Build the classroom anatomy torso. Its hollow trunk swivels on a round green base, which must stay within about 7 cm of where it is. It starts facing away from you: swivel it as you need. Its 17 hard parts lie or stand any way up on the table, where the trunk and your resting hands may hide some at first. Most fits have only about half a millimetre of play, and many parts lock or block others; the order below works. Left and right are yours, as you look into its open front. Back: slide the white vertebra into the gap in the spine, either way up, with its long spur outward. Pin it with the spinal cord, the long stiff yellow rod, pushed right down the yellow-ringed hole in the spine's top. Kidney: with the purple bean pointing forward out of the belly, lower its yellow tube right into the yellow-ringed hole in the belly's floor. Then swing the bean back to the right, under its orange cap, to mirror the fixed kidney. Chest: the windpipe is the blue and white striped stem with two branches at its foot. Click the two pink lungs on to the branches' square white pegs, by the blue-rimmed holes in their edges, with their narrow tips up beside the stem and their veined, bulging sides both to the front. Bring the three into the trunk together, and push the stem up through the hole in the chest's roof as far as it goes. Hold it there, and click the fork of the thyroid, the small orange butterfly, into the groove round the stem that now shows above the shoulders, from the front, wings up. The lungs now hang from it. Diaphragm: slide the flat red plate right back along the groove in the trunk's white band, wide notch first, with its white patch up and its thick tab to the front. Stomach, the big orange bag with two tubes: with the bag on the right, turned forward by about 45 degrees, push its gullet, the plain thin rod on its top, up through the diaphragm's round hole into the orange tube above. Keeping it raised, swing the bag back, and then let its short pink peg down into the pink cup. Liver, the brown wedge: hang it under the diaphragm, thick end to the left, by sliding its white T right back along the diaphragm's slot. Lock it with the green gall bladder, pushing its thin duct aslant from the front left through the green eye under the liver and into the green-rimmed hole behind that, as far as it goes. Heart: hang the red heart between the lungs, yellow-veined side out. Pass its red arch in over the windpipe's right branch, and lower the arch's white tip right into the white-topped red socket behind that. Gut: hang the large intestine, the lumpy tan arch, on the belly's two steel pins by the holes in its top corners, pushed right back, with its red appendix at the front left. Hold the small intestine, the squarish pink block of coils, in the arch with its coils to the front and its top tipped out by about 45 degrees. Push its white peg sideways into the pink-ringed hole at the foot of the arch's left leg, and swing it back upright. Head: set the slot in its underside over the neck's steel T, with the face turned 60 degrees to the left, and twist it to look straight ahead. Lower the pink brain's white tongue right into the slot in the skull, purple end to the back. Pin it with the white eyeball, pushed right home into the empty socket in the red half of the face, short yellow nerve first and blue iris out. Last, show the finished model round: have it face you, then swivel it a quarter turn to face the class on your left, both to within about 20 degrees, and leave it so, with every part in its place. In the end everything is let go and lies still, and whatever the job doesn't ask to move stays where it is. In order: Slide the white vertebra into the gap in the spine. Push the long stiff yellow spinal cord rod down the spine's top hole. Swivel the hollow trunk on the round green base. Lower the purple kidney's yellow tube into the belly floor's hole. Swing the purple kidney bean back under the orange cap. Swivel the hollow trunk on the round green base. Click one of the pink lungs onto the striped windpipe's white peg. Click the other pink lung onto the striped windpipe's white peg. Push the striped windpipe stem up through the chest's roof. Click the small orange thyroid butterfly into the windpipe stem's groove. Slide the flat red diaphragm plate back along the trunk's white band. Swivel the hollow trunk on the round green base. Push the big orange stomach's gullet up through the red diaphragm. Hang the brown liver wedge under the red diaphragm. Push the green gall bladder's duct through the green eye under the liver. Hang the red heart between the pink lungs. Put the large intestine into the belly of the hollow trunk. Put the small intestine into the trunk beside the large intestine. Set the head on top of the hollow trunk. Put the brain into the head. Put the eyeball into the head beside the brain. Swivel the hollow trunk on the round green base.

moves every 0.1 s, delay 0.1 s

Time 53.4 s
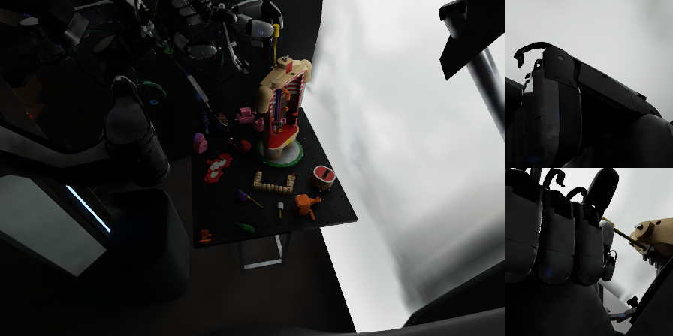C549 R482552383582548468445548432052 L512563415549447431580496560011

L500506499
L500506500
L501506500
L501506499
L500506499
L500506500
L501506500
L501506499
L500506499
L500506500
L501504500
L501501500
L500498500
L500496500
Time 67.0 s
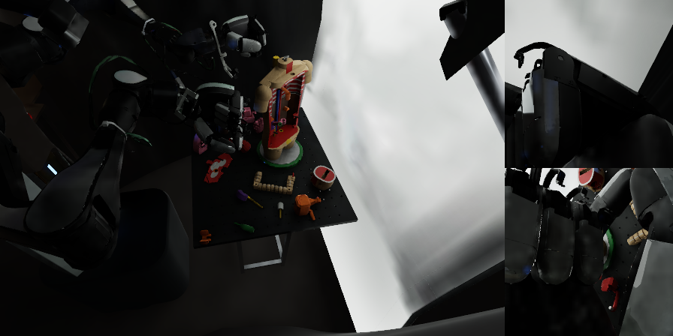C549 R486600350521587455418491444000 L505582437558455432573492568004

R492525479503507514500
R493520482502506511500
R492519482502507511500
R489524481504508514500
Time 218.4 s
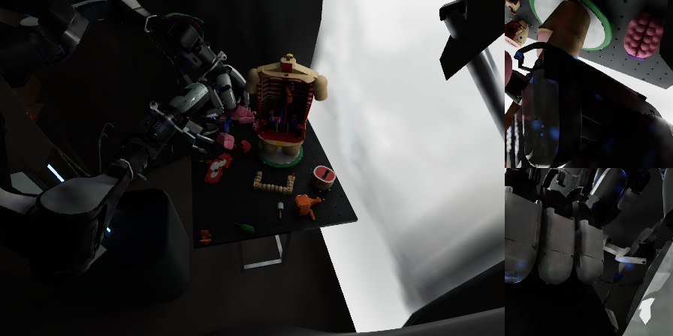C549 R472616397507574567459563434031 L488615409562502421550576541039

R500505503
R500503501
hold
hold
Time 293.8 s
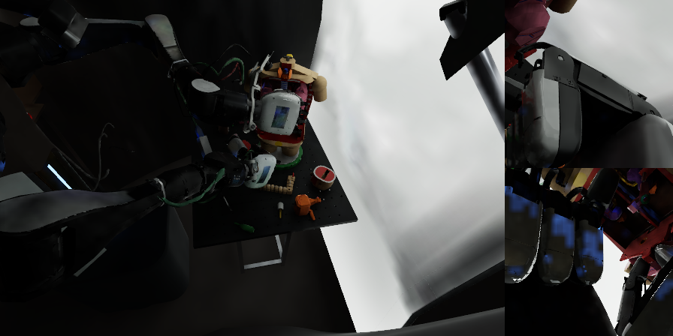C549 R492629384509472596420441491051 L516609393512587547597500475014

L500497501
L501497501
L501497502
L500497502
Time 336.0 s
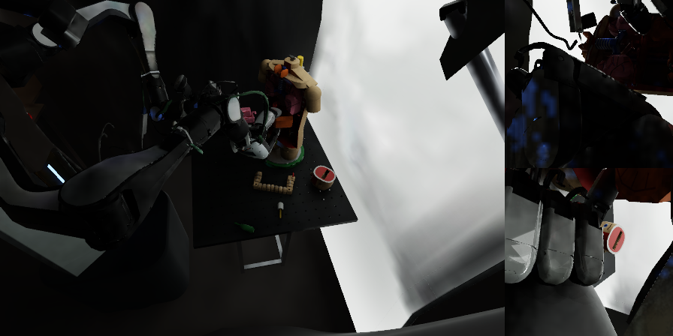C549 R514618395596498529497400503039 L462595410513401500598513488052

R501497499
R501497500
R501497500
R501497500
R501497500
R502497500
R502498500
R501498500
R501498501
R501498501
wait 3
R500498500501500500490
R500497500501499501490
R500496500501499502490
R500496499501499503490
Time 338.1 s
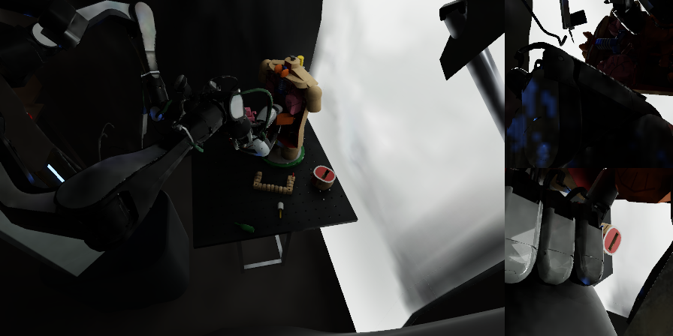C549 R514615395595500532499400503039 L462595410513401500598513488052

R499498499
hold
R498499501
R498499501
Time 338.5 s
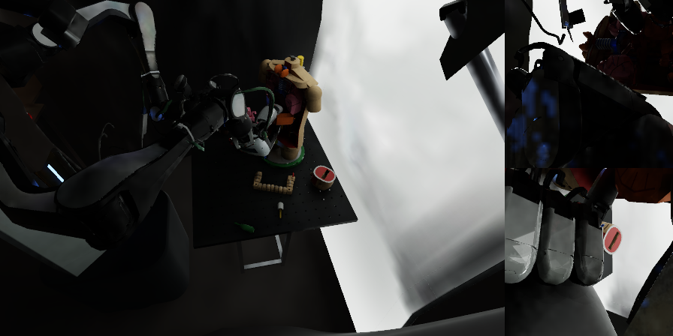C549 R514615395595501533500400504039 L462595410513401500598513488052

R498499501
hold
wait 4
R501499499501495500490
R504499498500490500490
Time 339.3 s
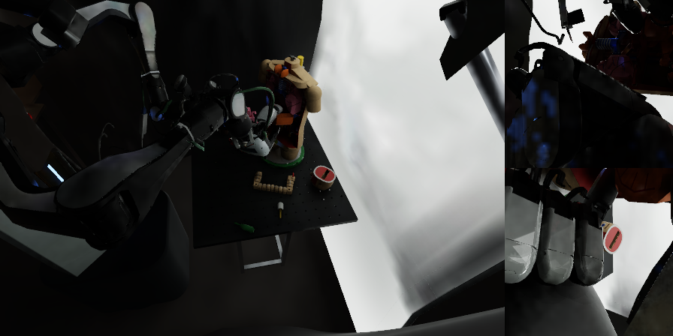C549 R513615395594502534500400504039 L462595410513401500598513488052

R507500496500489500490
R509500495501490500490
R510500495501490500490
R510500494501490500490
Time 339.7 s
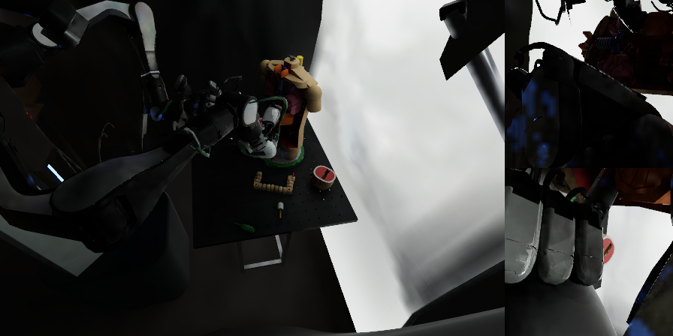C549 R514615394586502551499400506039 L462595410513401500598513488052

R510500495501492500490
R510501496501493501490
R510501497501493501490
R510500497501493501490
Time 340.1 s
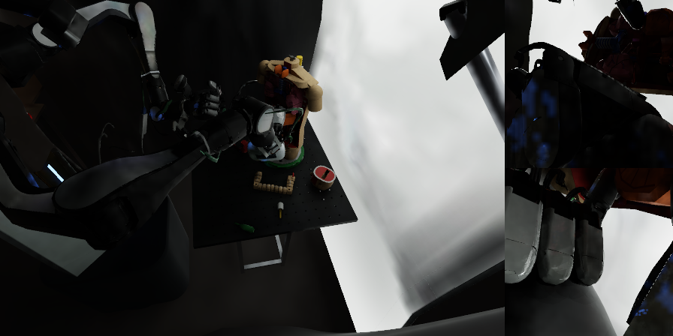C549 R515615393577501564497400506039 L462595410513401500598513488052

R510500497501493502490
R510500497501493502490
R510501498502494502490
R510500498502494502490
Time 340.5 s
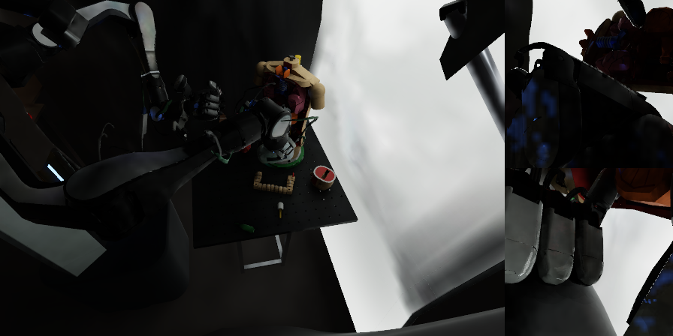C549 R517615392567501575496400506039 L462595410513401500598513488052

R510500497502494502490
R510500497502494503490
R508500498501498503490
R506500498501502504490
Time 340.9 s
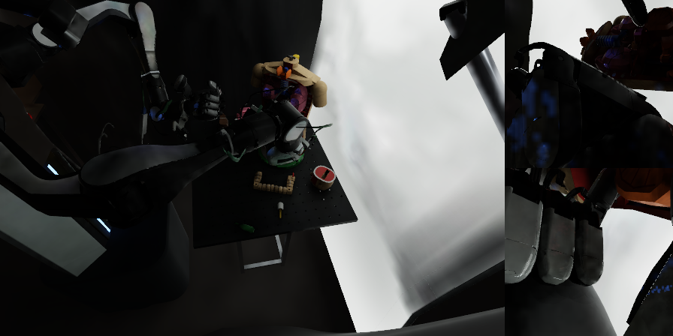C549 R519615392556501583494400505039 L462595410513401500598513488052

R504500498502503503490
R504500498502503503490
R504500498502503503490
R504500498503504503490
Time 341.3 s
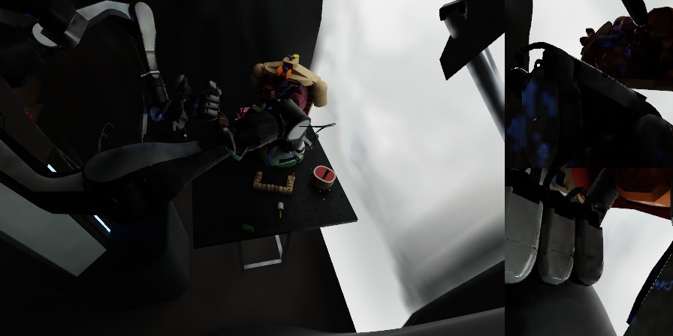C549 R519615392555502583495400506039 L462595410513401500598513488052

R504500499502503502490
R504500498502503502490
R503500499
hold
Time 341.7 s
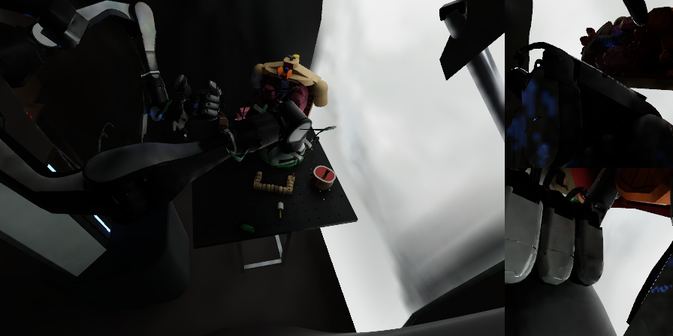C549 R520615392557502582496400504039 L462595410513401500598513488052

hold
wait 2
R499501500501501502490
R498502500502503504490
R497502500502503505490
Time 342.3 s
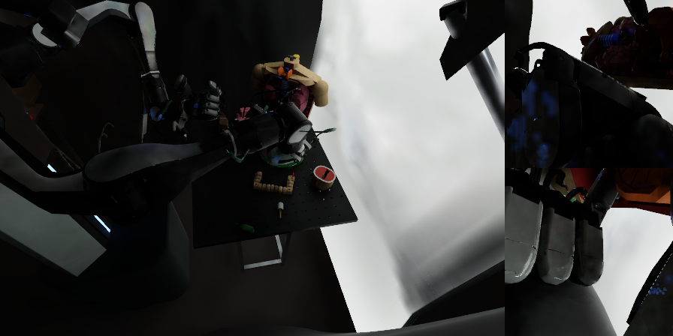C549 R520615392558502581499400503039 L462595410513401500598513488052

R496502500502502505490
R495502501502502505490
R494502501503502505490
R496502501502498504490
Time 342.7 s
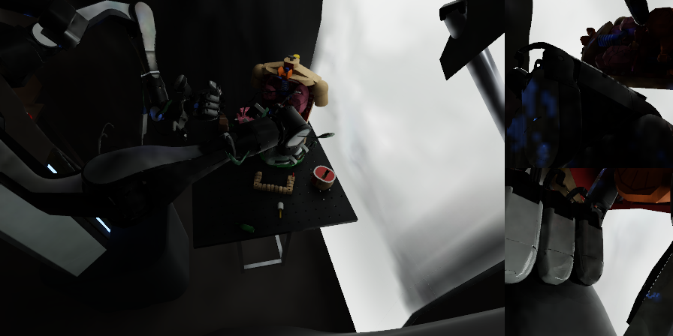C549 R520615392562502578504400499039 L462595410513401500598513488052

R497502501501494502490
R498501501500492502490
R498501500499492502490
R498501500499492502490
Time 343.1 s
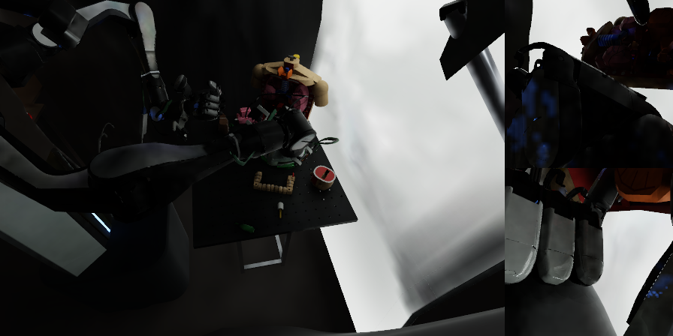C549 R521615392558501582505400498039 L462595410513401500598513488052

R498502500500492502490
R498502501500492502490
R498502500500492503490
R498502500499492503490
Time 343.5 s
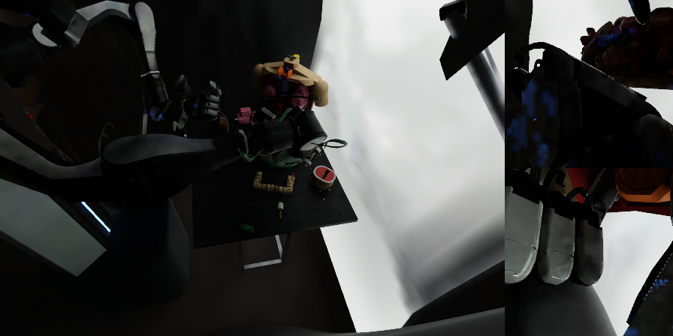C549 R522615392550500587504400498039 L462595410513401500598513488052

R498502500499493503490
R497502500499495503490
R496502500500498503490
R495502500
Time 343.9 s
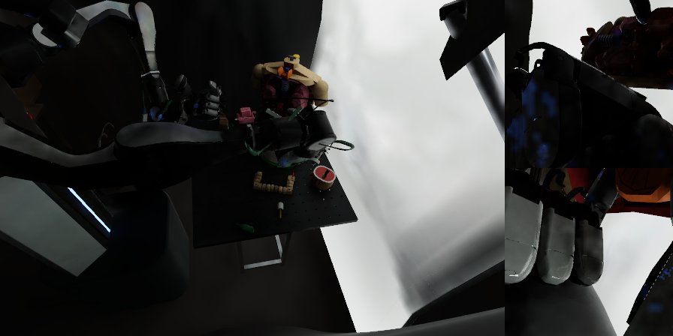C549 R523615391544500590504400498039 L462595410513401500598513488052

R494502500
R494502500
R495502500
R495501500
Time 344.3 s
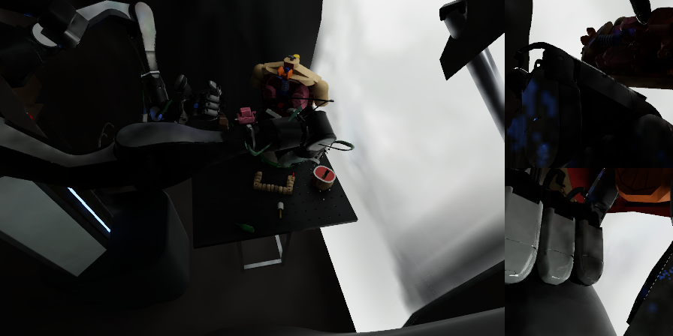C549 R523615391544500590505400498039 L462595410513401500598513488052

R495501500
R495501500
R496501500
R496501500
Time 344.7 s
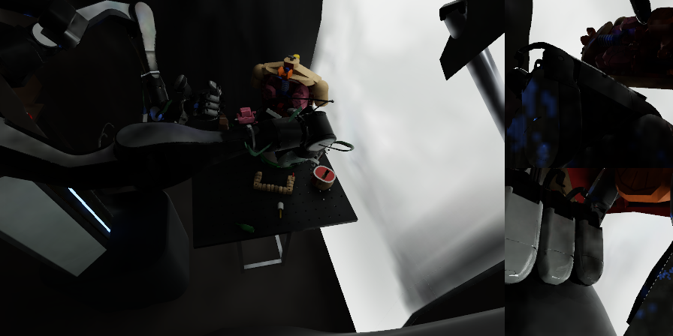C549 R523615391545500589505400498039 L462595410513401500598513488052

R497501500
R497501500
R497501500
R497501500
R498501500
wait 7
R500501500499499499490
R501501500
R502501500498498499490
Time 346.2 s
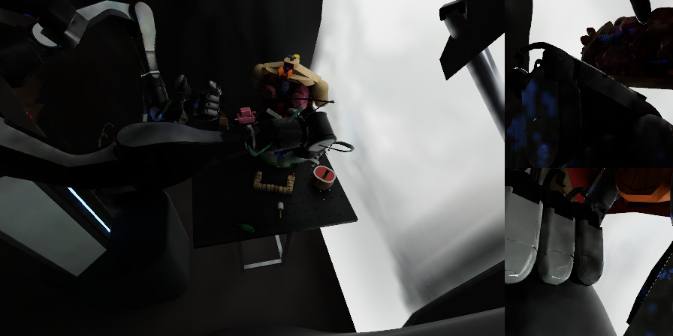C549 R523615391545500590506400498039 L462595410513401500598513488052

R503501500
R505501500498499498490
R506501500498500497490
R507501500498501497490
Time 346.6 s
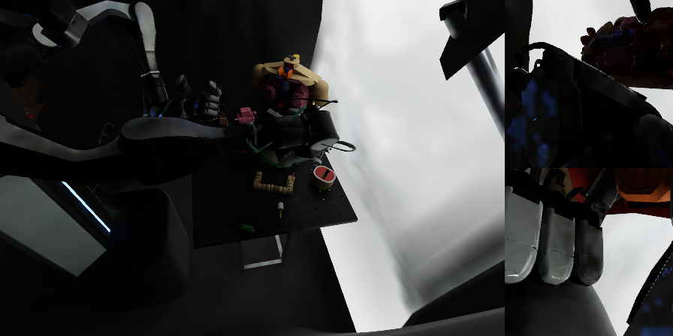C549 R523615391542501591506400499039 L462595410513401500598513488052

R508501500498501496490
R508501500498501497490
R507501500498502497490
R507501500499502497490
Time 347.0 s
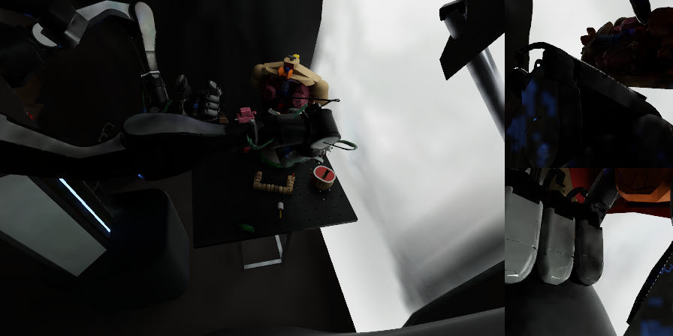C549 R523615391541502591505400500039 L462595410513401500598513488052

R507501499499502497490
R506501500499502497490
R506501500499502497490
R506501499499502498490
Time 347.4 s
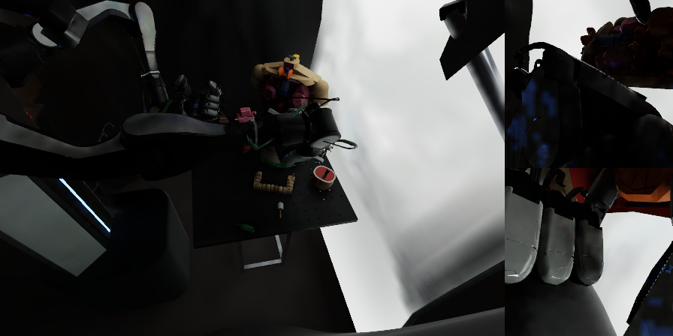C549 R523615391541502591504400500039 L462595410513401500598513488052

R505501500
R505501500
R504501500
R503501500
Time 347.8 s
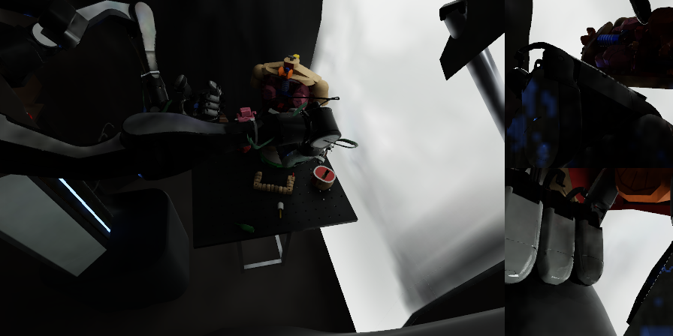C549 R524615391541502591503400501039 L462595410513401500598513488052

hold
hold
hold
hold
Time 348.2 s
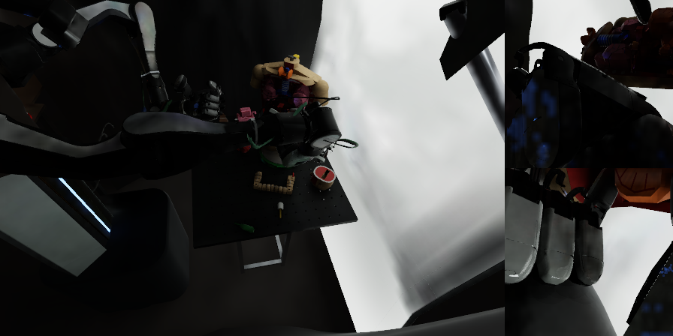C549 R525615391542502591503400501039 L462595410513401500598513488052

hold
R501501499
R502502500500502500490
R503502500
R503502499500502500490
R501503500
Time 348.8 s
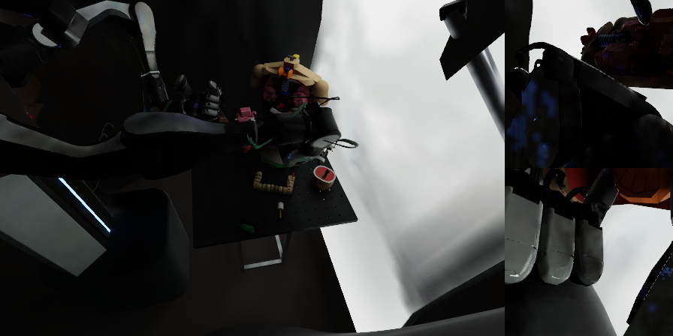C549 R525615392544502590503400501039 L462595410513401500598513488052

R500503499
R499504499
R499504499
R499505498
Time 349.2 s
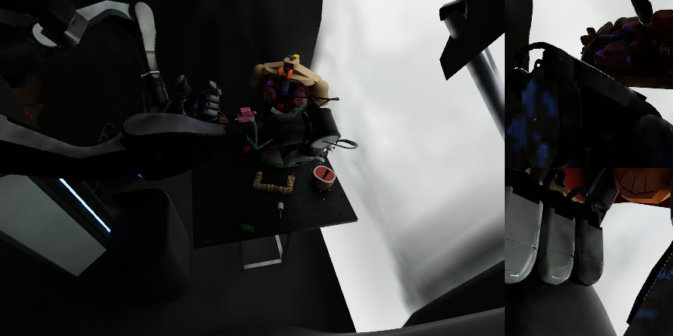C549 R526615392545501589503400500039 L462595410513401500598513488052

R499506498
R499506498
R498507498498499499490
R498507497
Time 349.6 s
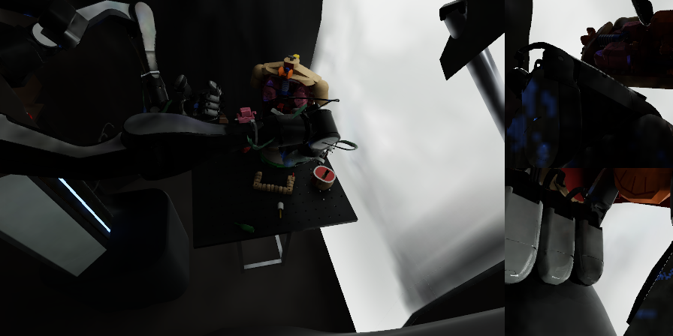C549 R526615392546500589503400499039 L462595410513401500598513488052

R498506497
R497506498
R497506497
R497506497
R498505498
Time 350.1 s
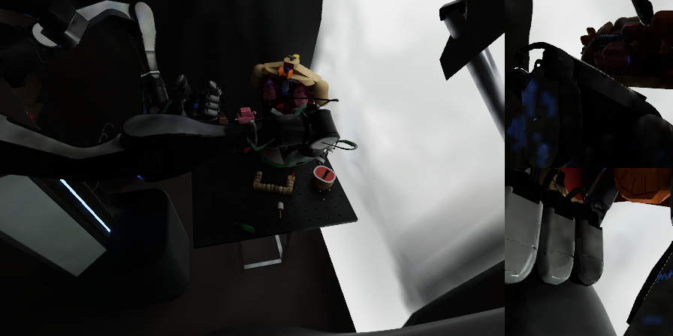C549 R527616392546500589502400499039 L462595410513401500598513488052

R498504498
R498502498
R498501498
R498501499
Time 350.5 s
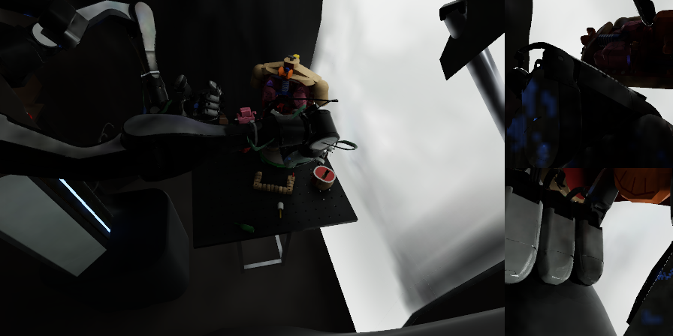C549 R527616392546501589501400500039 L462595410513401500598513488052

R498501499
hold
hold
hold
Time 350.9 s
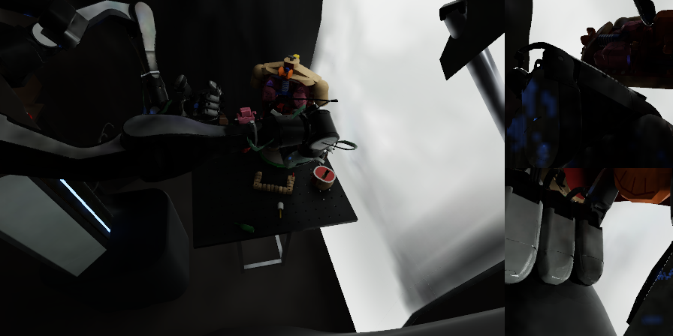C549 R526616392546501589501400500039 L462595410513401500598513488052

hold
R500501499500500499490
R500501499500500497490
R500502499500500499490
R499502499500499502490
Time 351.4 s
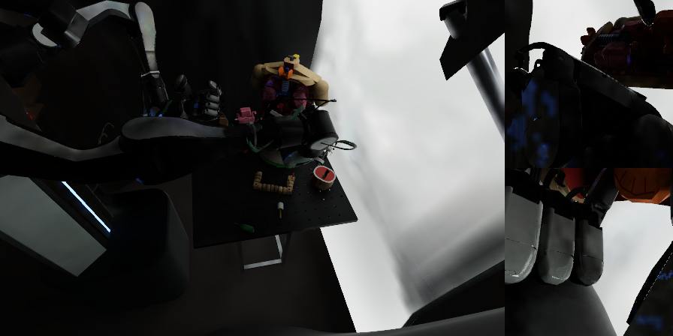C549 R527616392546500589500400500039 L462595410513401500598513488052

R498502500499499504490
R498502499499500505490
R499502499499500501490
R500503499500500498490
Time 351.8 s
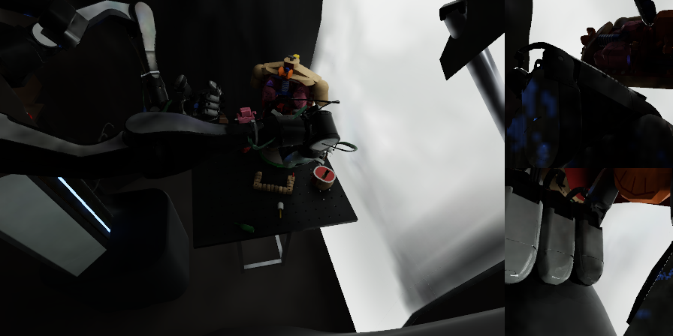C549 R526617392546501589504400500039 L462595410513401500598513488052

R500503499
R500502499
R500502499
R499502499
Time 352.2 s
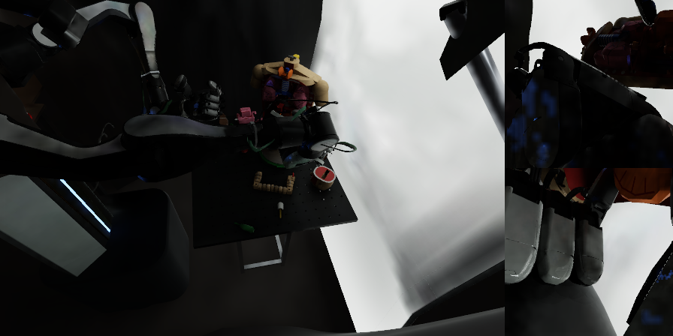C549 R526617392546500589502400499039 L462595410513401500598513488052

R500502499
R500502499
hold
hold
hold
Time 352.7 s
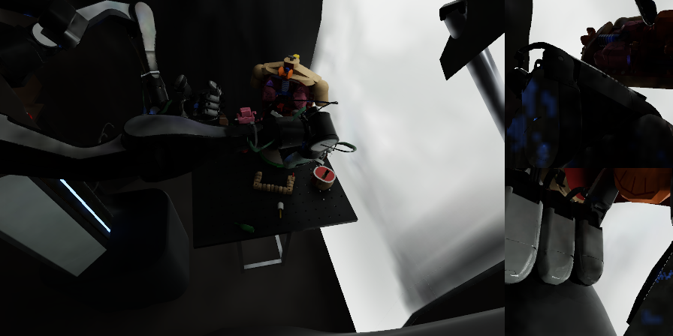C549 R526617392546500589502400499039 L462595410513401500598513488052

hold
R500501499499500500514
R500501499499500500511
R500500499499500500507
hold
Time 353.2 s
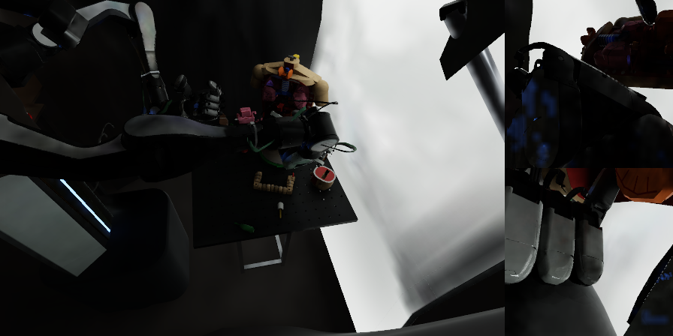C549 R526617392546501589502400500041 L462595410513401500598513488052

hold
hold
R497499496
R494499491
